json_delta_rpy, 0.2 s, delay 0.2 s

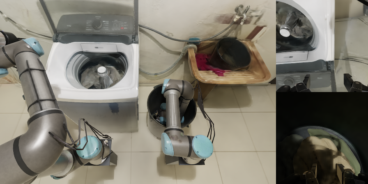R 383 -194 115, -17 8 -98, 52 86 -2, 44. L 480 610 1142, 70 -7 -71, 11 99 0, 69. Camera -125 49 1681, 49 -1 -87, 0 -100 1

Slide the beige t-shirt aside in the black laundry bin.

{"right": {"position": {"x": 0.1, "y": -0.6, "z": -1.6}}}
